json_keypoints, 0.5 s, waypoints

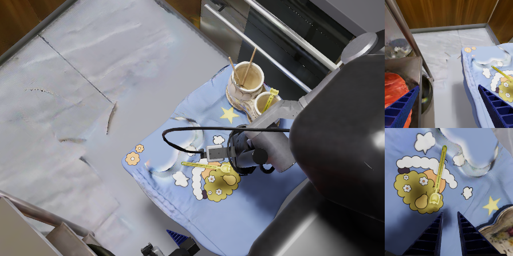R 261 -103 78, 29 11 -95, 76 -63 16, 27. L 232 223 206, 80 -11 -60, -12 -99 1, 103. Camera 126 197 1347, 20 -21 -96, -73 -69 0
{"right": {"points": [225.7, -115.4, 191.6, 243.0, -87.6, 73.8, 278.7, -117.4, 81.4]}, "left": {"points": [136.8, 236.2, 277.0, 224.6, 162.0, 206.3, 240.0, 284.5, 204.7]}}

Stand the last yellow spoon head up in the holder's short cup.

{"right": {"points": [207.7, -104.4, 142.3, 245.9, -48.0, 40.7, 273.3, -86.3, 40.7]}}
